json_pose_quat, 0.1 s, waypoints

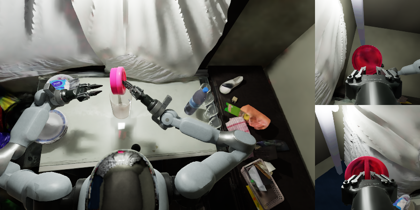R 478 10 423, 56 78 29, 65 -19 -74, 17. L 460 119 381, 4 -94 35, -99 2 17, 32. Camera 7 -6 1165, 41 -17 -89, -7 -99 15
{"right": {"position": [0.478, 0.010, 0.423], "rotation": [0.636, -0.594, -0.021, -0.492], "gripper": 0.017}, "left": {"position": [0.460, 0.119, 0.381], "rotation": [0.621, 0.446, -0.355, 0.539], "gripper": 0.032}}

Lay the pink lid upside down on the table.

{"right": {"position": [0.480, 0.010, 0.419], "rotation": [0.663, -0.560, -0.007, -0.496], "gripper": 0.000}, "left": {"position": [0.435, 0.109, 0.393], "rotation": [0.640, 0.424, -0.340, 0.543], "gripper": 0.034}}
